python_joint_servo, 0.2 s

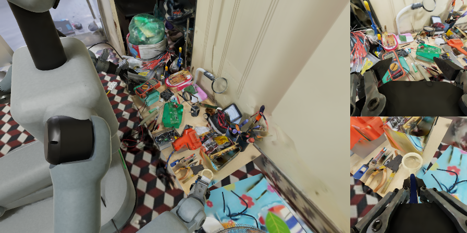R joints -93 40 28 101 25 -20 -23, 354 -310 47, 53 36 -77, 55 -83 -1, 14. L joints 121 -73 -73 -136 -25 30 33, 295 338 270, 78 -21 -59, -26 -97 1, 101. Camera 92 -487 955, 30 54 -79, 88 -47 1
right.servo_j([-1.630, 0.704, 0.487, 1.759, 0.444, -0.356, -0.394])
right.gripper.move(0.014)
left.servo_j([2.110, -1.266, -1.270, -2.367, -0.437, 0.527, 0.585])
left.gripper.move(0.101)

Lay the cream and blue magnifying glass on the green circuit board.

right.servo_j([-1.688, 0.656, 0.546, 1.863, 0.468, -0.399, -0.400])
right.gripper.move(0.000)
